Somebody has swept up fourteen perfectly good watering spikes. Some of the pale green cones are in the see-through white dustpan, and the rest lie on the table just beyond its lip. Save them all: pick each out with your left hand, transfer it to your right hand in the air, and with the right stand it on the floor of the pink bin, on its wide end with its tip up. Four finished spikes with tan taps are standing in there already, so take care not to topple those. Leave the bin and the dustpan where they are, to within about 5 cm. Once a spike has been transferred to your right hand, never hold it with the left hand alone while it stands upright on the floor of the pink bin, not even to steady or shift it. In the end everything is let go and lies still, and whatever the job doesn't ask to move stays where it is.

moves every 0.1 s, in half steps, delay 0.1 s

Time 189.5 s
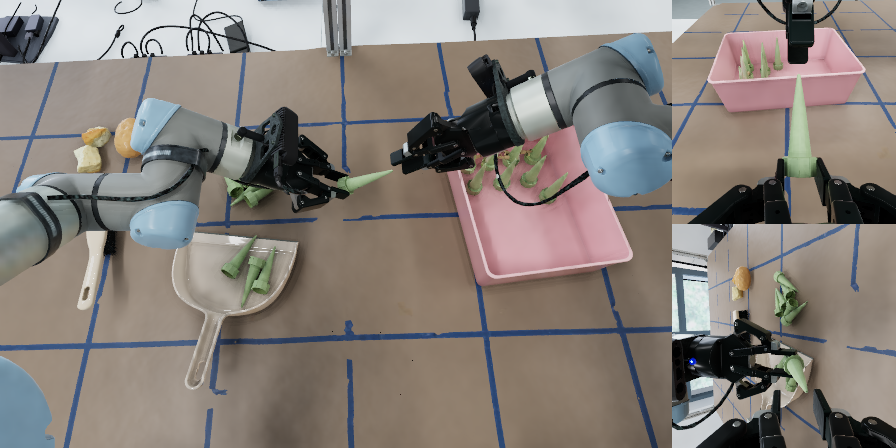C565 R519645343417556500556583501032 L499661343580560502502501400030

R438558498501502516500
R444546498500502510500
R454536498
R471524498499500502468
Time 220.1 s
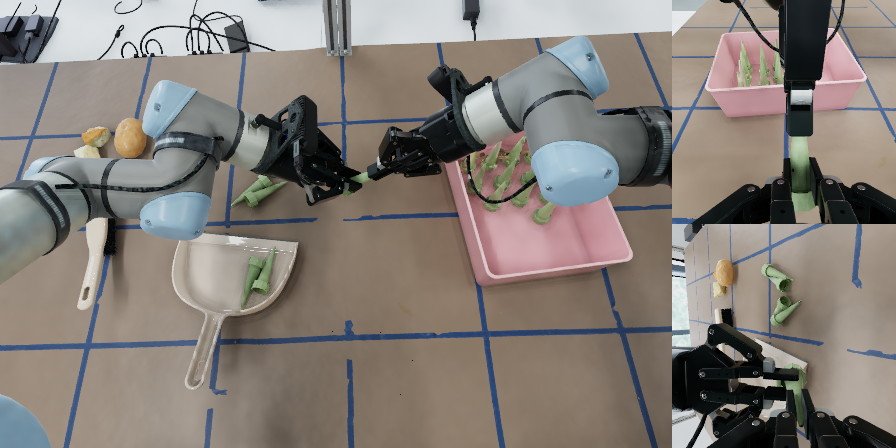C565 R510651343425566498566575501010 L505657343576564501502500400019

R498500499500500500490 L499500502500500500529
R498500499500500500490 L499498502500500500529
L499498502500500500529
L499498502501500498529
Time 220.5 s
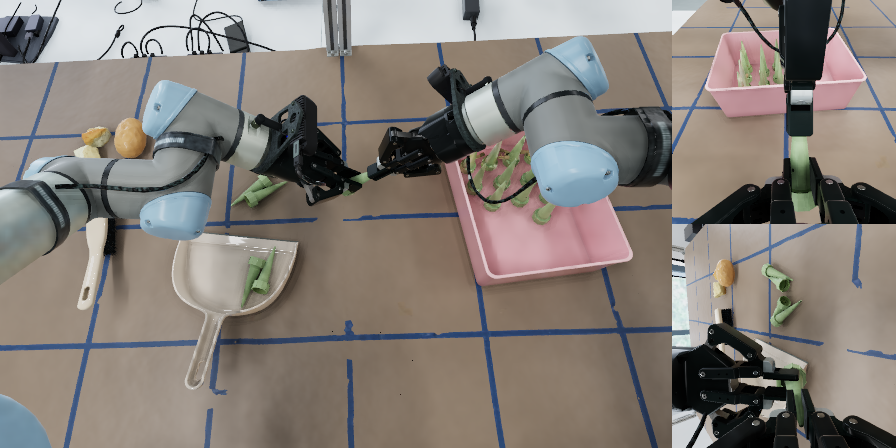C565 R510651343425566498566575501010 L504657343576564501502500400025

R511494498 L487494500503500500523
R523486500500500497490 L478488499502502501509
R560480500501500486490 L452490491508508509500
R596476500503498477490 L427492480515516516500
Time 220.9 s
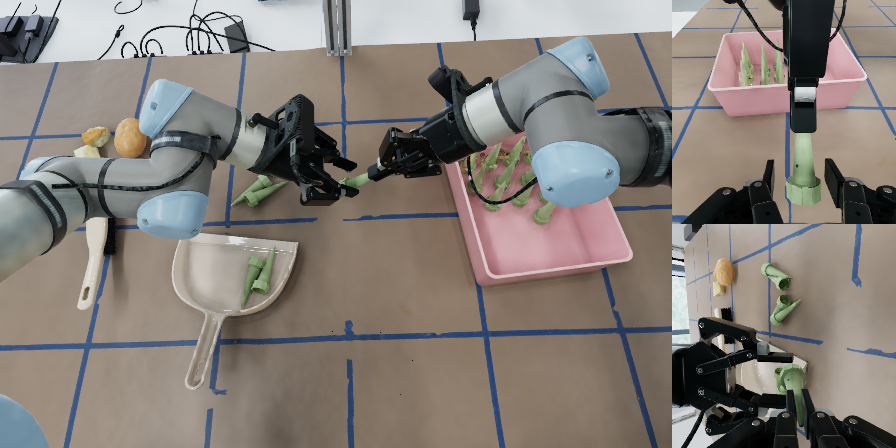C565 R511651343425566498566575501010 L503656343576564502502500400048

R641482499504496458490 L405510466533534533500
R678492497505496444490 L391528455548552546500
R708502494508494430490 L390544447560574556500
R726508493508492423490 L392554441570592560500
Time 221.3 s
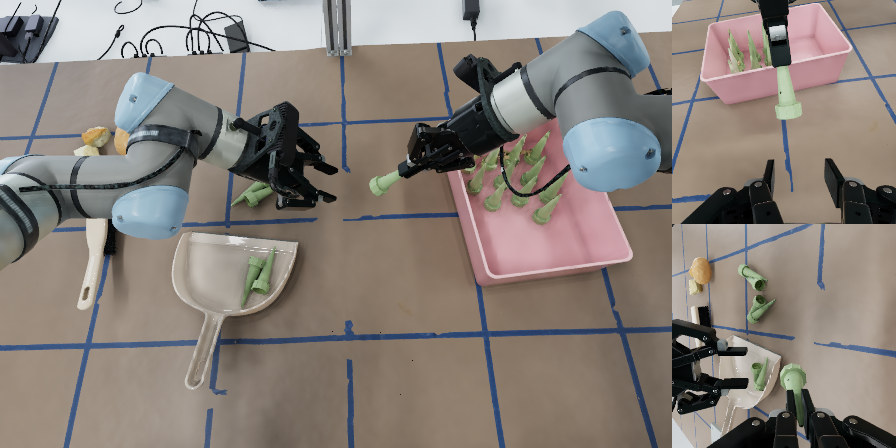C565 R528649342439579498579562503010 L491657339567575501485515402048

R736510493507492418490 L398558440571608562500
R742512493507492415490 L403558439570620560500
R732510493506492416490 L408558440564630561500
R722510492505492421490 L408558443557636561500
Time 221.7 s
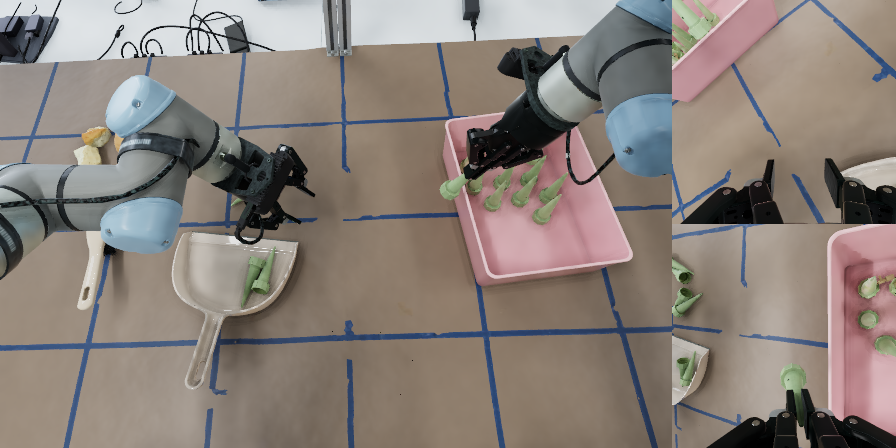C565 R556651341469595499595531508010 L479665332545589501439531427048

R682506495504492435490 L408558443548640559500
R645504497503494447490 L410558444541644559500
R595502497501496466490 L413554446530640556500
R558500499501498478490 L419552448522634554500
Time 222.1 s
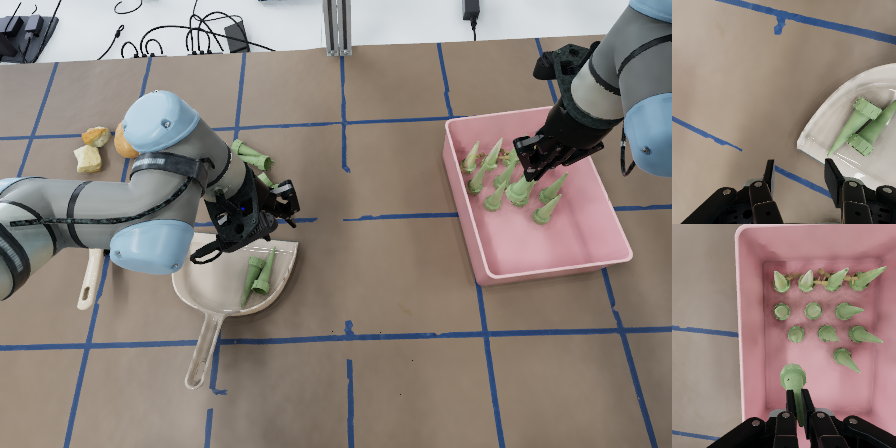C565 R575652341493600500599507511010 L469671327525597500407524473048

R533498500501498488490 L433540456512610544500
R517498501 L448532466506588535500
R510498500 L465520476502558524500
R504498501 L479512484502536514500
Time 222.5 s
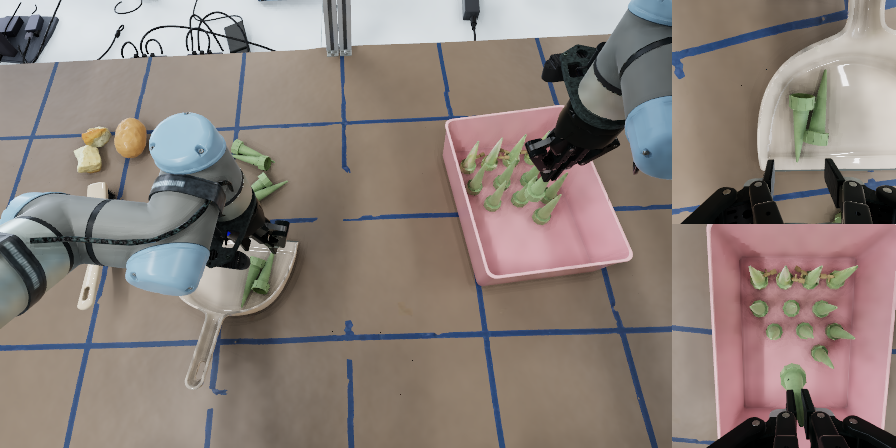C565 R581652341500600500599500512010 L460677321504600500403504525048

L490508490501518508500
L496504495500510503500
L498502496
hold
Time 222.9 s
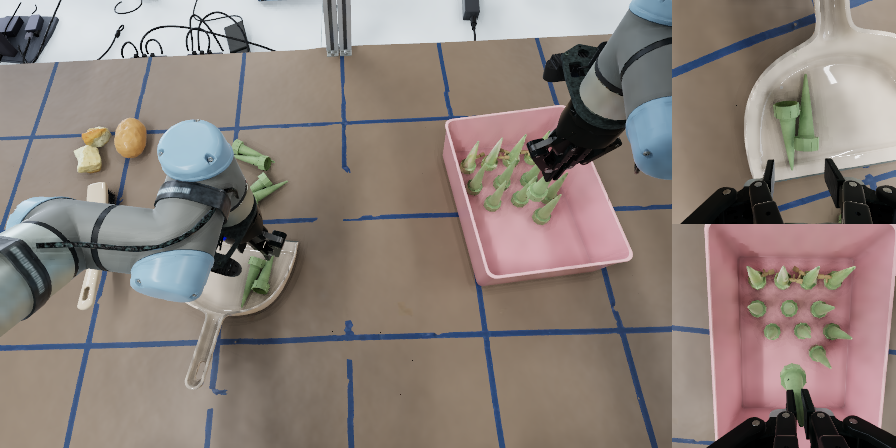C565 R581652341500600500599500512010 L459677320501600500405501532048

hold
hold
hold
hold
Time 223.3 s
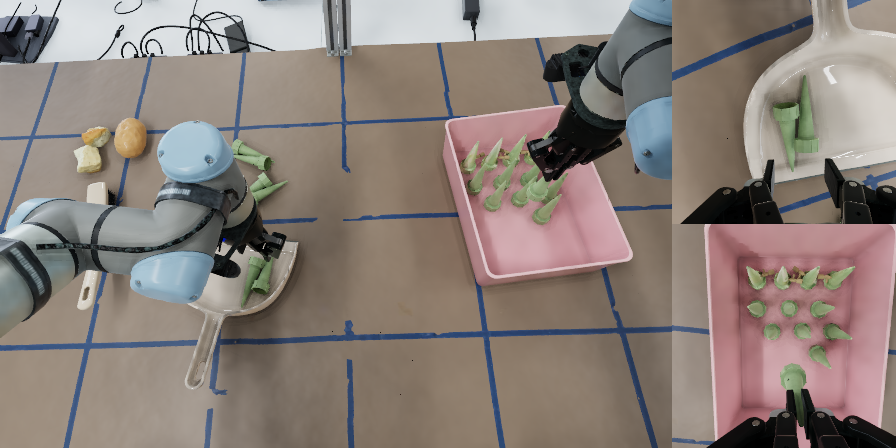C565 R581652341500600500599500512010 L459677320501600500406501533048

hold
R500512500 L502512501500498500500
R500524500 L502524501
R499554502 L502546501499496502500
R499584502 L500566500
R499612502 L500572500
R500632500 L500572500
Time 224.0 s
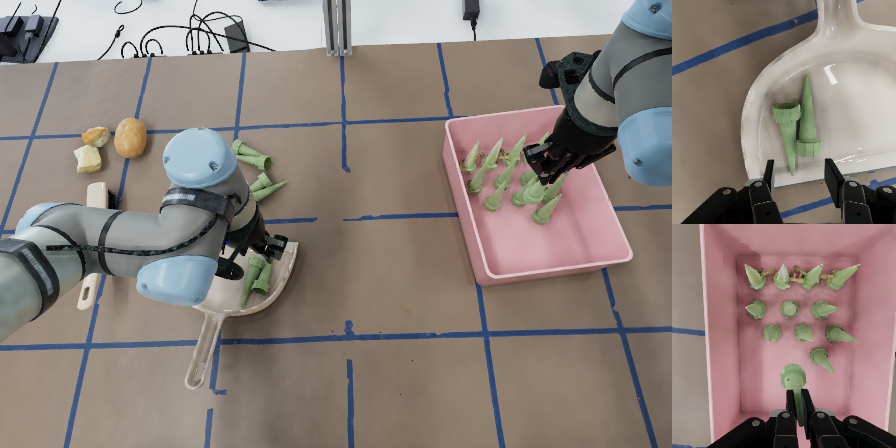C565 R581659341500600500599500512010 L459683320500600500405500532048

R498630499 L500566500
R500624497 L501558498
R500600497 L500550497
R500578497 L500544497
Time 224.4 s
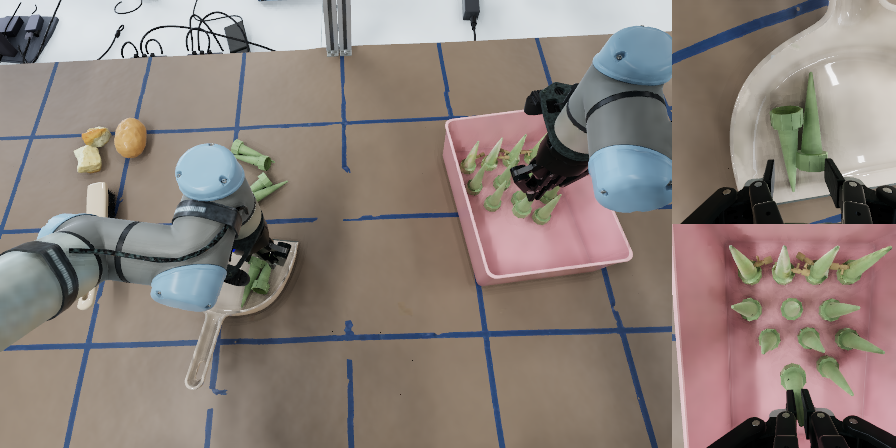C565 R581672341500600500599500512010 L459690320500600500405500532048

R500556497 L500536497
R500538497 L500528500
R500524497499502502522 L500520500
R500516497499502502522 L498516499
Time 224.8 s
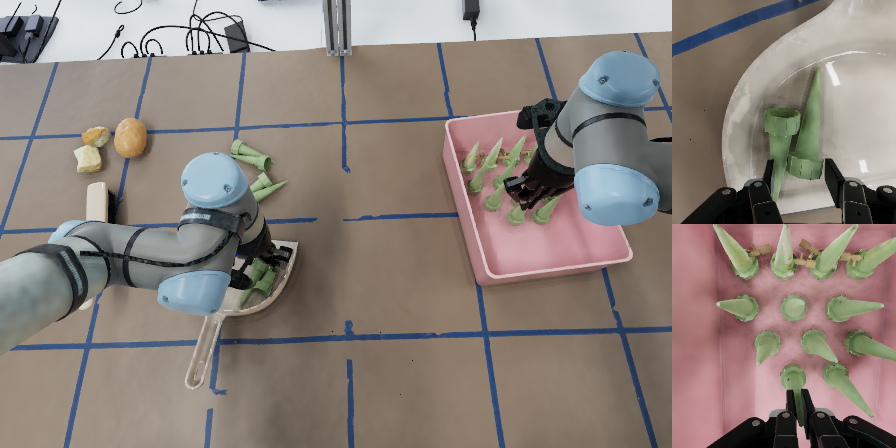C565 R581680341500600500599500512010 L459694320500600500405500532049

R500510497499502502522 L498508499500500500460
R501508498500500500522 L500504500500500500460
R501506498500500500515 L500502500500500500460
R500504500
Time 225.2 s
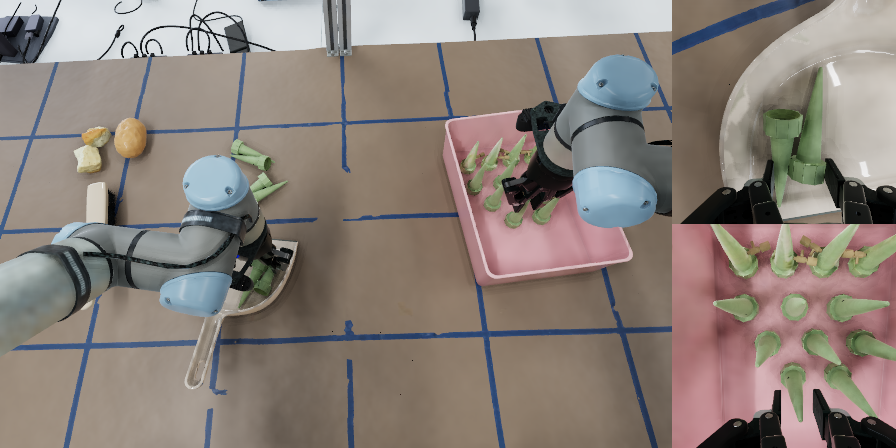C565 R581681341499600500599500511032 L459695320500600500405500532044

L500502500500500500460
L498502499500500500460
L498502499500500500460
hold
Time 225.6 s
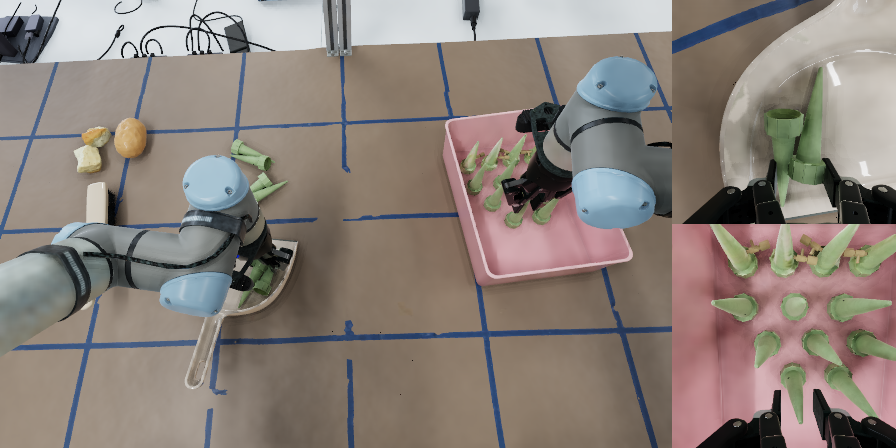C565 R581681341499600500599500511032 L459695320500600500405500532043

hold
R500490500 L500500500500500500514
R500482500 L500498500500500500507
R498450499 L500494500500500500507
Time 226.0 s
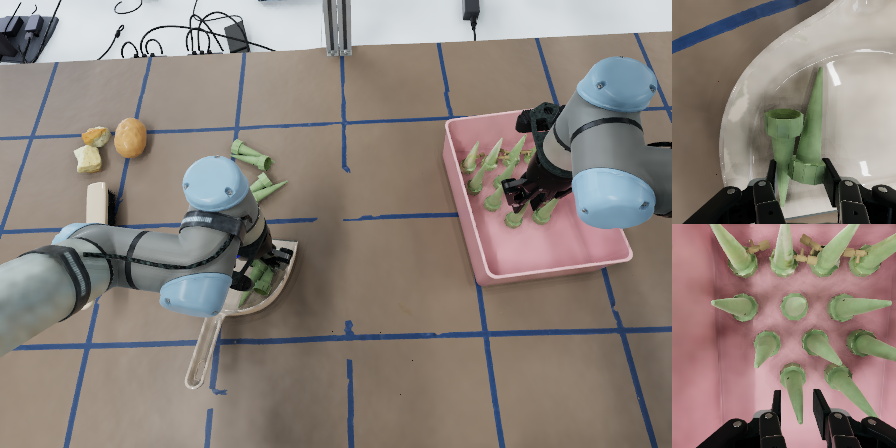C565 R581681341500600500599500511032 L459695320500600500405500532043

R497418500 L502490501500500500507
R476388502500502510500 L499482502500500500506
R453366502500502520500 L498476506
R406368504498504539500 L487476510
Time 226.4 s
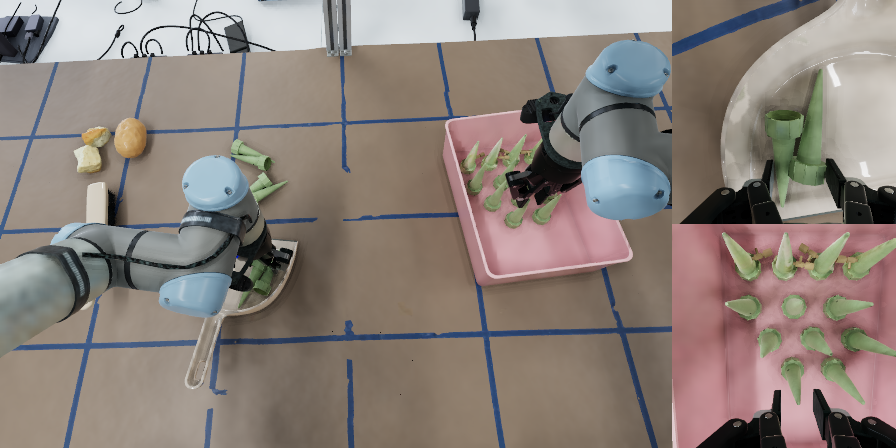C565 R579671341498600500599502511032 L459694320500600500405500532050

R365376506499506554500 L478480513
R330392506497508570500 L468486516
R301404507497510580500 L461492518
R286410508496510588500 L462494517
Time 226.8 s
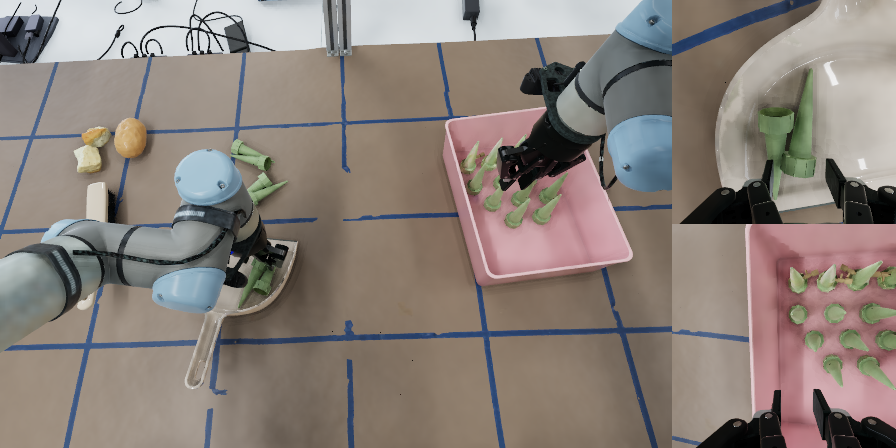C565 R563658341474597499596526509032 L456692321500600500405500532050

R278414508494510591500 L466496515
R286418508493508588500 L474496511
R296424508493508585500 L484498508
R334438507492506570500 L492498504
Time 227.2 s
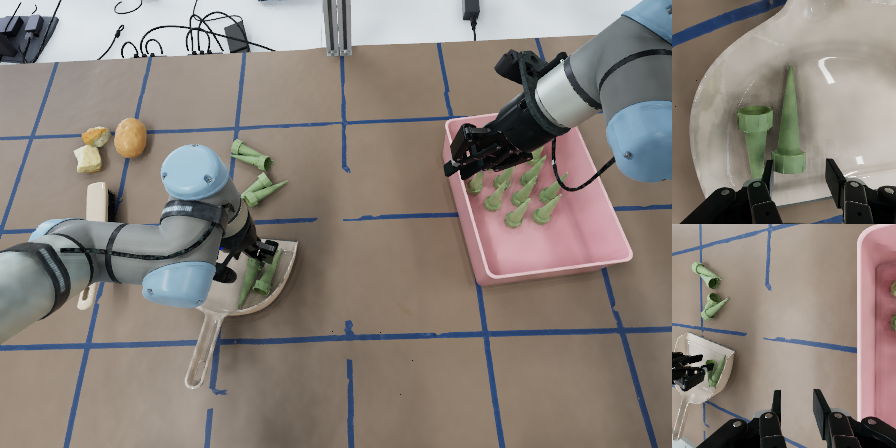C565 R540649342444583499583556505032 L452692323500600500405500532050

R368450505495506556500 L496498502
R413466502495504536500
R449480501497502523500
R472488501499502512500
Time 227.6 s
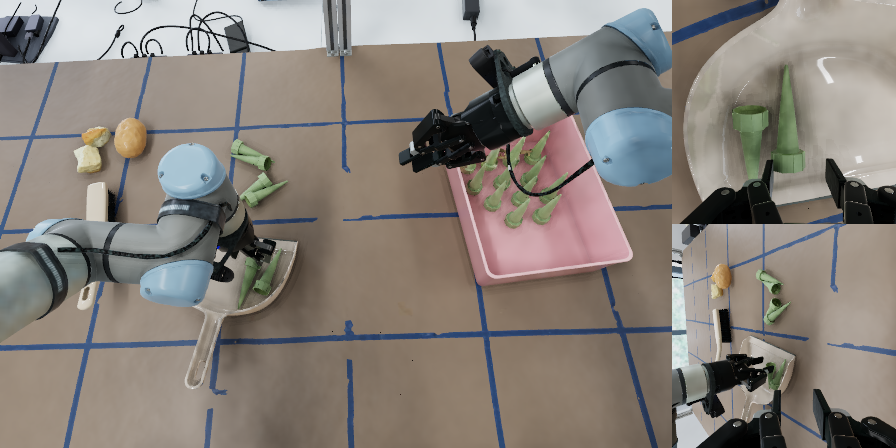C565 R522643343425566499566575501032 L452692323500600500405500532050

R487494500
R493498500
hold
hold
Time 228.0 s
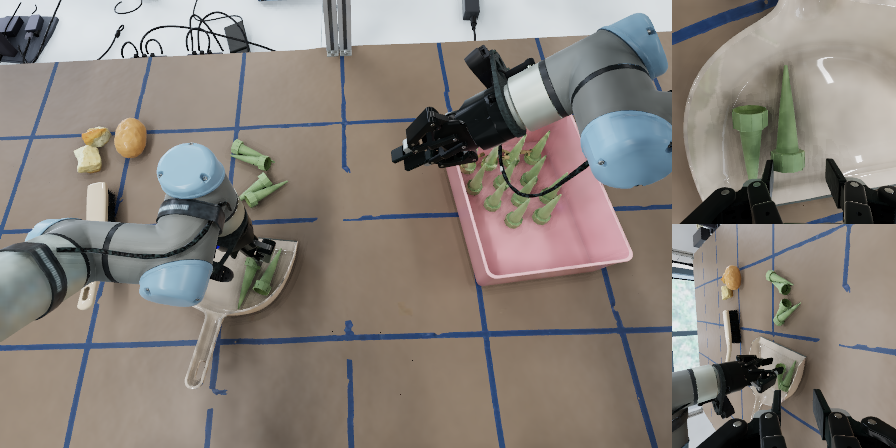C565 R520642343423564499564577501032 L452691323500600500405500532050

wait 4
L501504498
L501506498
L504514495500500500492
L506522492500500500492
L507524490500500500490
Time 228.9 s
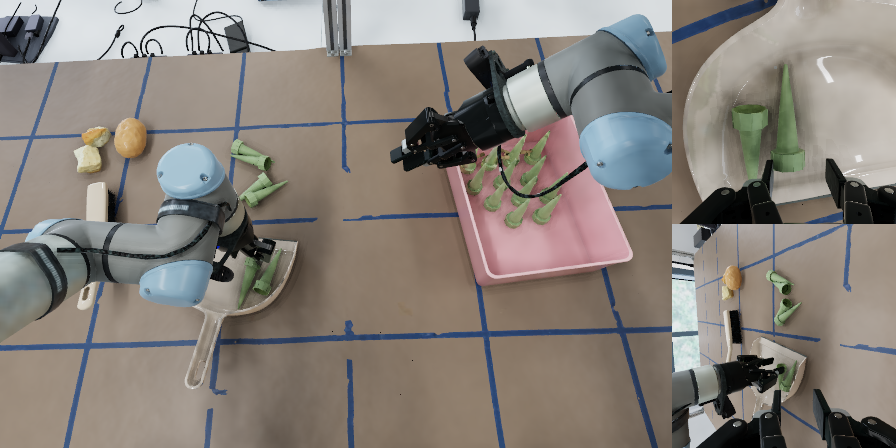C565 R520642343423564499564577501032 L452692323500600501405500531050

L507522490
L506518492
L505512494
L504508495500500500460
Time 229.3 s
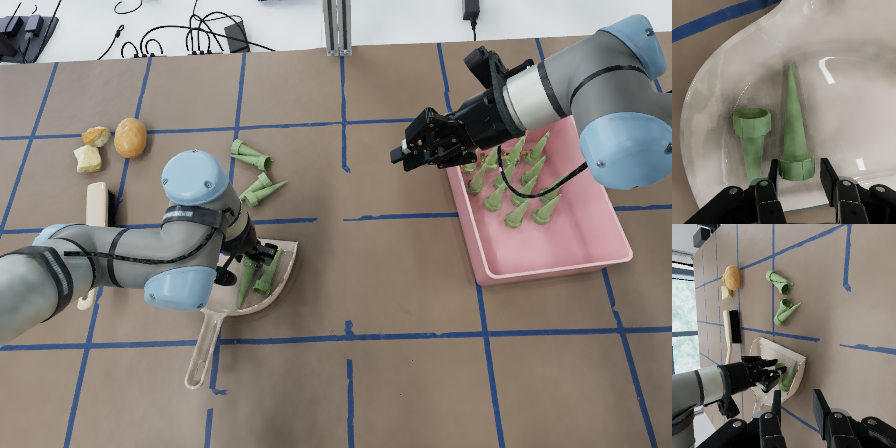C565 R520642343423564499564577501032 L452694322500600501405500531040

L502504497500500500460
L501502498500500500460
hold
L501502498499500502469
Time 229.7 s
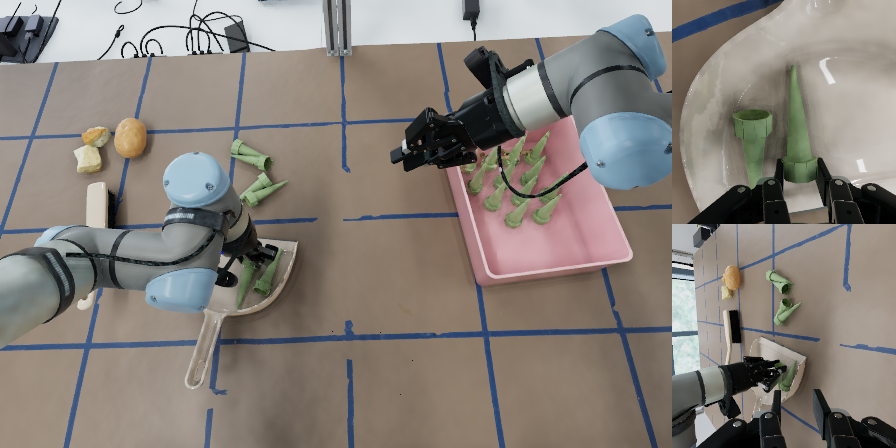C565 R520642343423564499564577501032 L453695322500600501405500531031

L501502498499500502469
L501502498499500502469
L500494497
L500486497
L500460500498498499490
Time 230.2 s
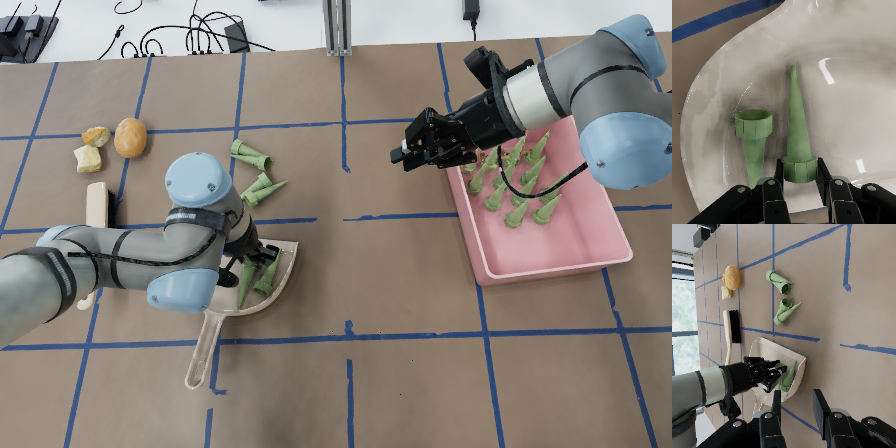C565 R520642343423564499564577501032 L453695322500600500405500531031

L503434502500496497490
L519410512501478488490
L533398520499462482490
L557404531496434469490
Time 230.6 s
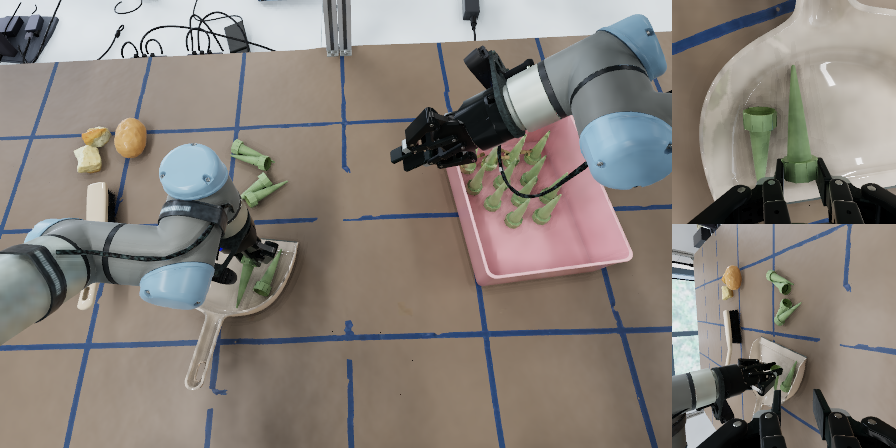C565 R520642343423564499564577501032 L454689322501600500404501529031

L578412539491410458490
L596424545483392450490
L607434551477380445490
L613440553466374442490
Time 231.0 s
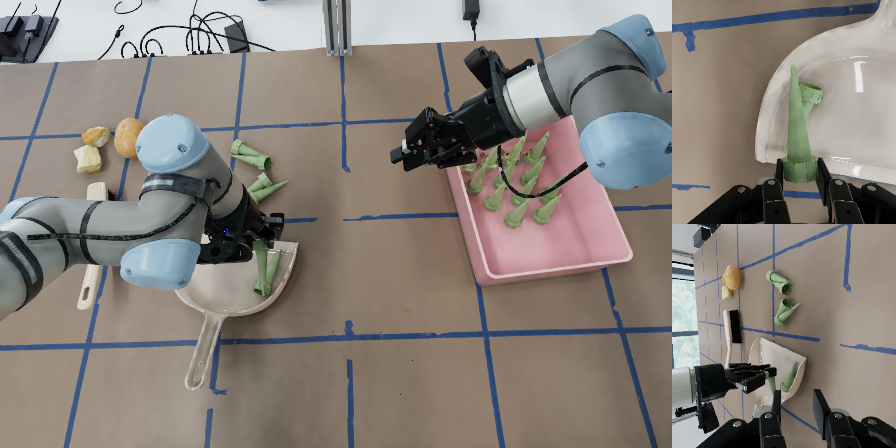C565 R520642343423564499564577501032 L464678326520598500403520489031

L616444555459374439490
L616446555449376439490
L618446557442378438490
L618446557432382438490
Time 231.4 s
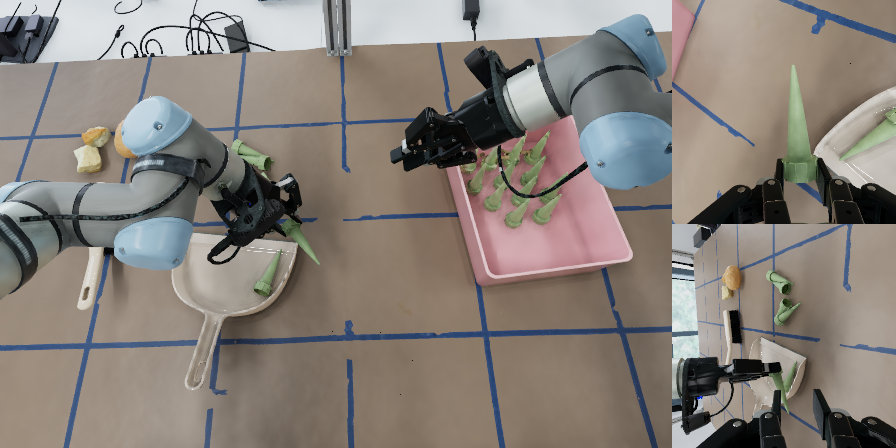C565 R520642343423564499564577501032 L478671332544590500430535438031

L616446558424386438490
L609448555422396441490
L603452553422408444490
L583460543434428455490
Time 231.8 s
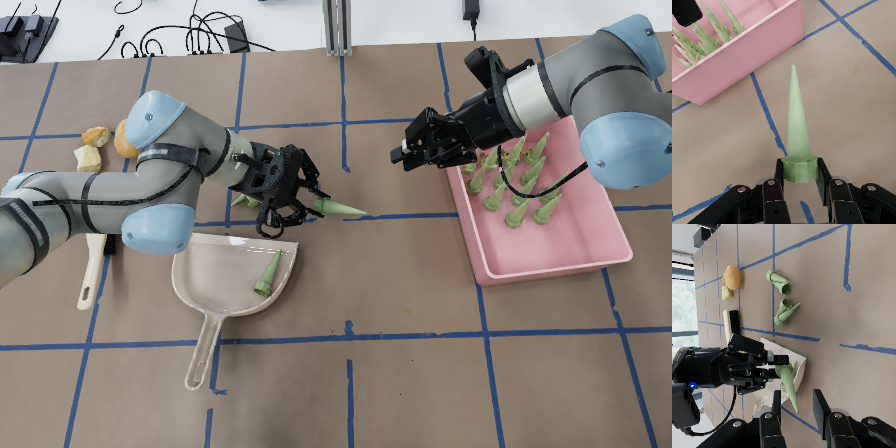C565 R520642343423564499564577501032 L493666338566575500475522406031

L565468534445446463490
L542476524464464475490
L526484515478480486490
L513490510489488492490
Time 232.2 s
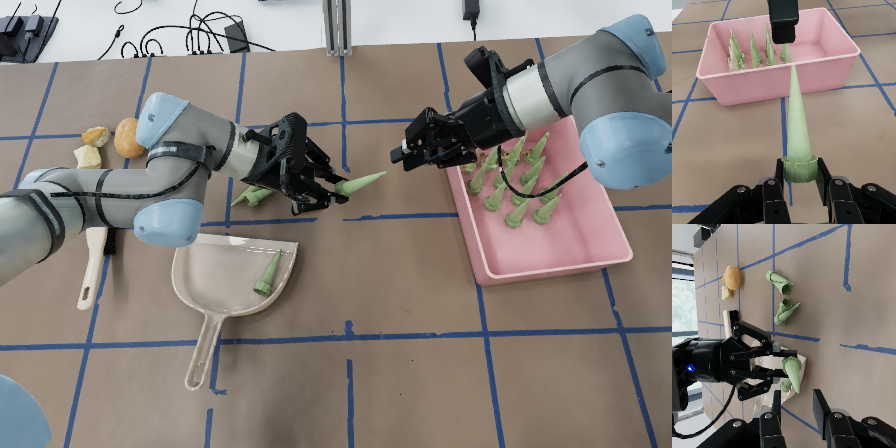C565 R520642343423564499564577501032 L500662342576565501499503400031

L506494505495494496490
L502496504
L500496503
hold
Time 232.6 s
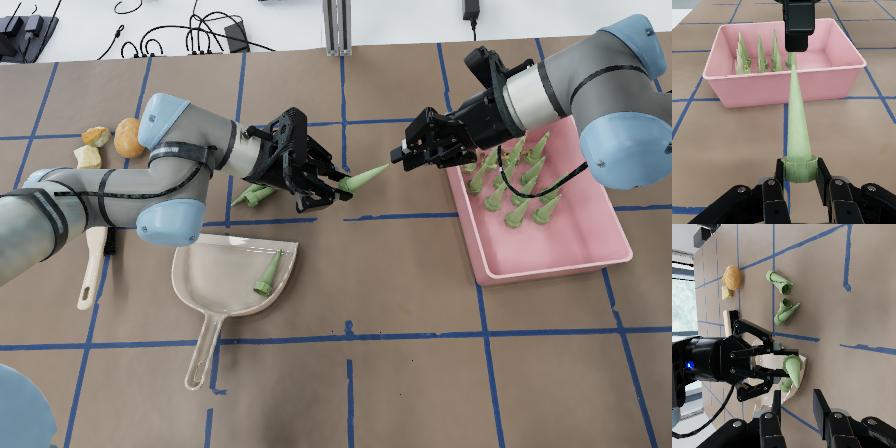C565 R520642343423564499564577501032 L501662342577564501501501400031

hold
hold
R493506502498498499500
R486514502497496500500
R468530503496494499500
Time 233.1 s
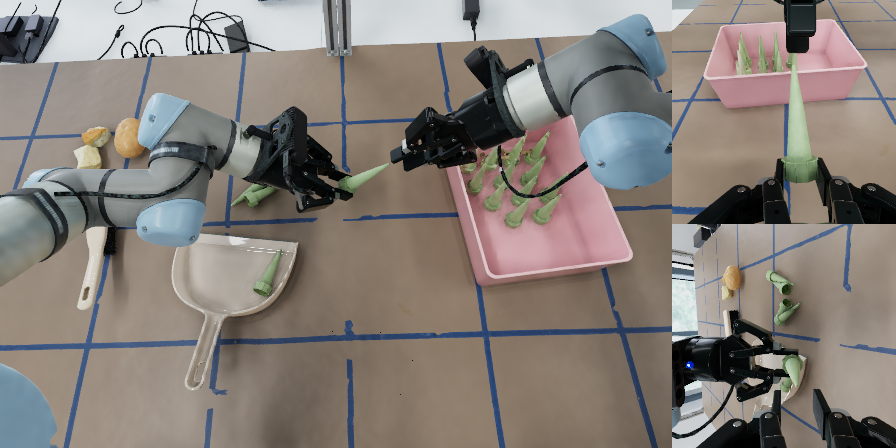C565 R520642343423564499564577501032 L501662343577564501501501400031

R452544504494492498500
R443552502494494498500
R440554502494494498500
R450546500
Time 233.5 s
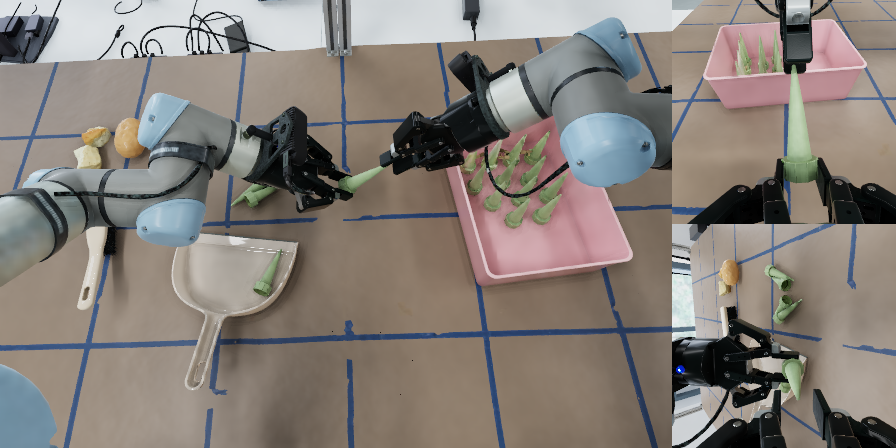C565 R514647344424564495564576501032 L501662343577564501501501400031

R461536498
R476522499498498499468
R486514499500500500468
R493508500500500500468
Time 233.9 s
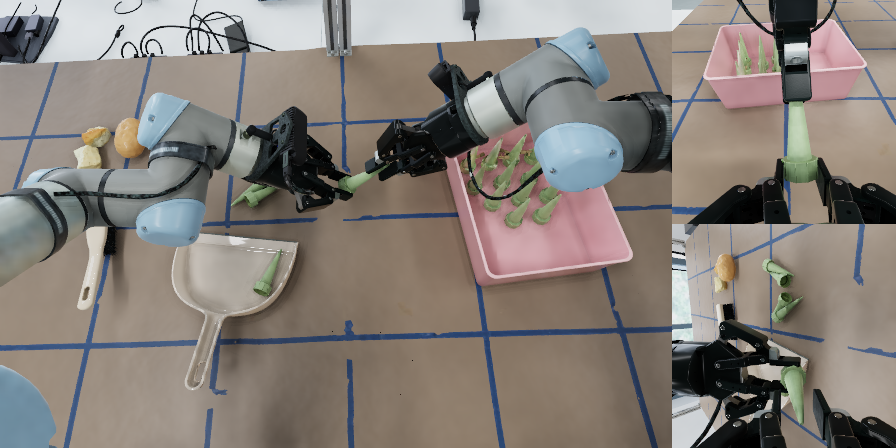C565 R510650344424565494565576501032 L501662343577564501501501400031

R497506498
R500504497500500500480
R500502497500500500491
R500502497500500500491 L502500501500500500517
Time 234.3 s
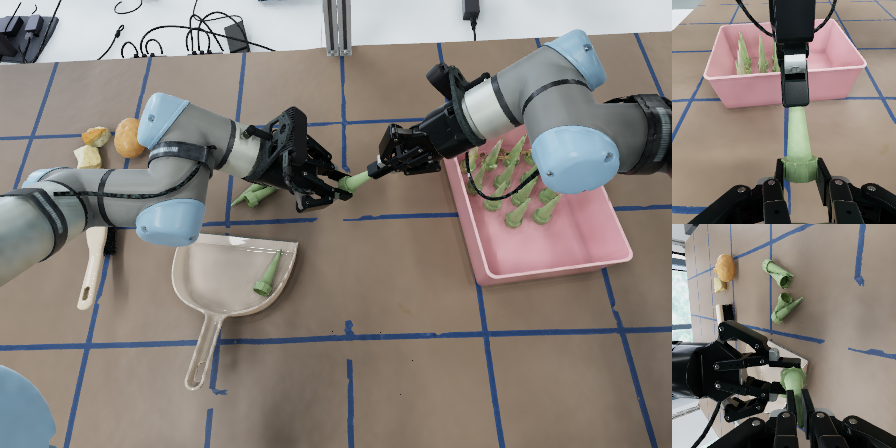C565 R510651344424565494565576501009 L501662343577564501501501400031

R500502497500500500491 L502498501500500500517
R511496498 L492494501500500500517
R521488499500498497491 L483490499500500500517
R560484498501498483491 L460488493494496505515
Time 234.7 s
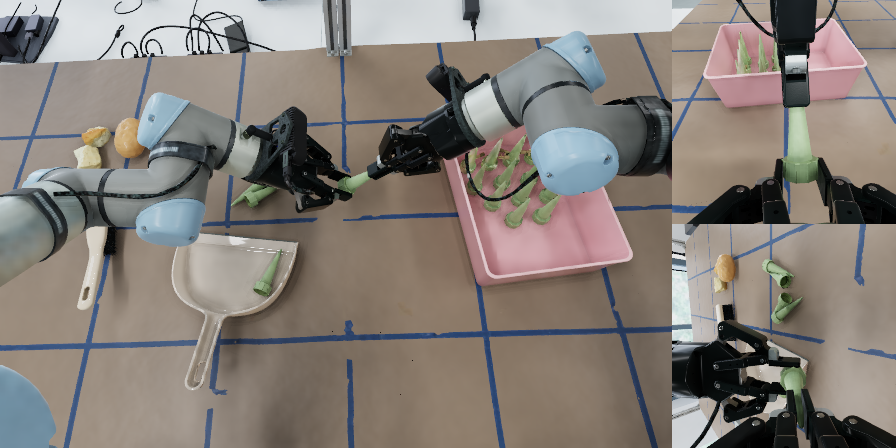C565 R510651343424565494565576501009 L500661343577564501501501400048

R597476498503498470491 L438488483489490512500
R643484493508496446491 L418502463474476528500
R681492489510496427491 L401516445461462541500
R709502486513494410491 L394534427450444555500
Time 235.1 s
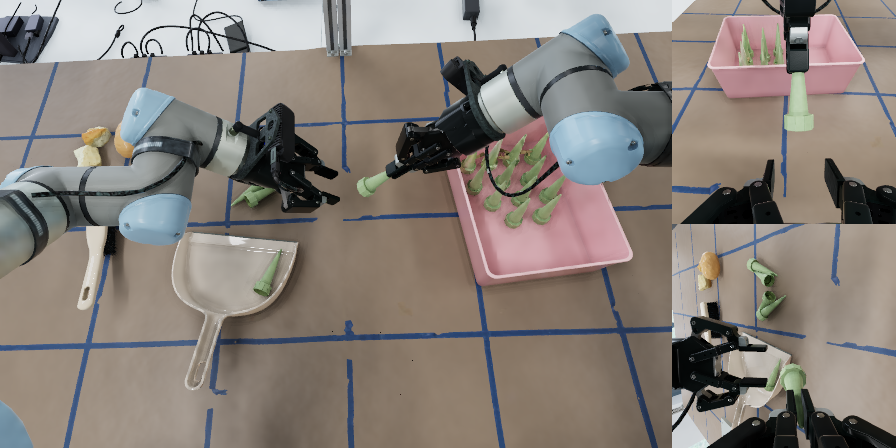C565 R522650343435576494576565503009 L493660340572569501507494400048

R727506482513492400491 L391548415442430566500
R727508482513492397491 L390556407443416572500
R722508482512492398491 L393560403445406576500
R684504486508494416491 L392560401452398577500
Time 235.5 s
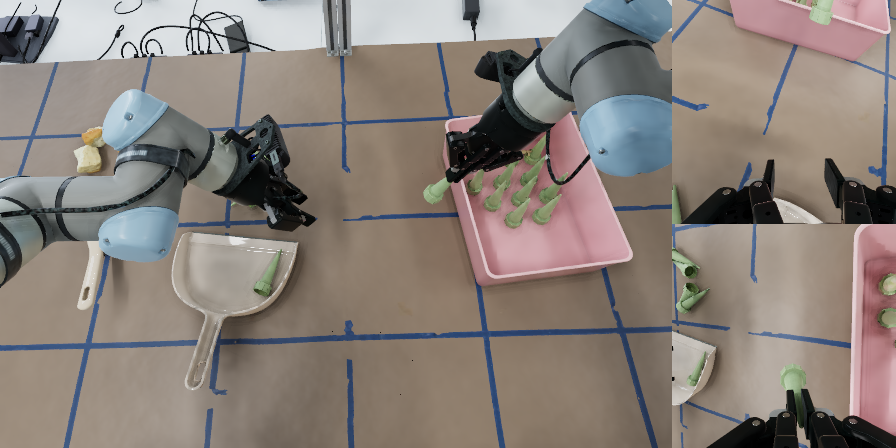C565 R549652341471596497595529508009 L480666331550587501540478411048

R645502487506494432491 L392562401459392577500
R596498493504496455491 L399558405470396573500
R558496496502498474491 L405554413478400569500
R531496499502498487491 L423542429488420556500
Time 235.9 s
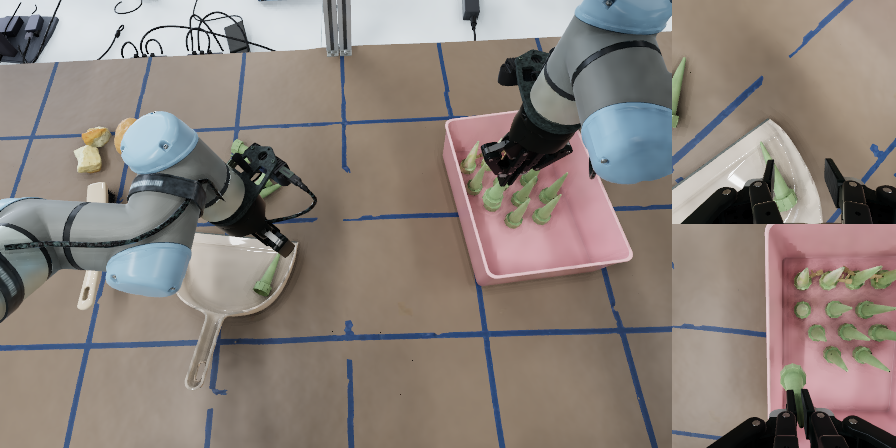C565 R565653339497600499599503511009 L467673319520598500580484442048

R516496499502500494491 L440532444493436545500
R507496500 L461520463497460530500
R504496501 L477512477498476519500
R503496500 L488508486498488509500
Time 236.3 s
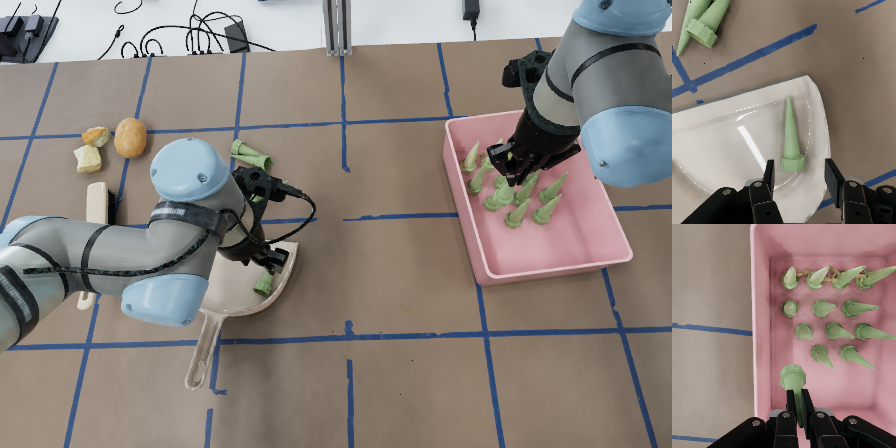C565 R567653339500600500599500511009 L460677313502600500593498464048

L494504491499494504500
L498504493
L498502496
L498502496
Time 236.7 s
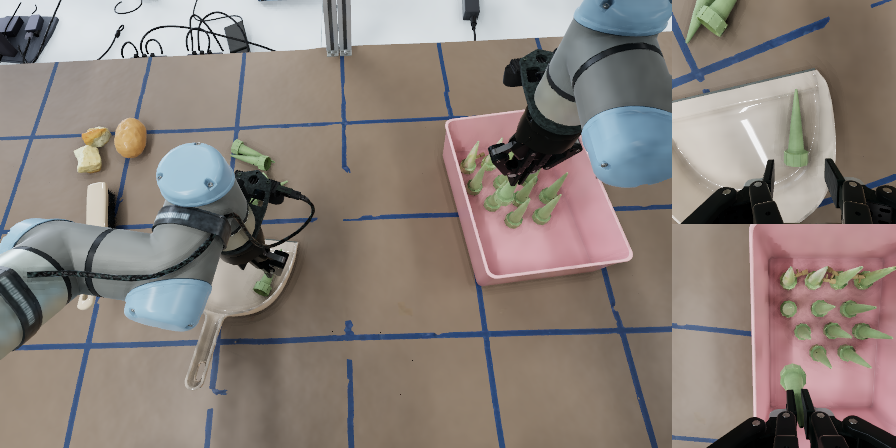C565 R567652339500600500599500511009 L460677312500600500594500466048

hold
hold
hold
hold
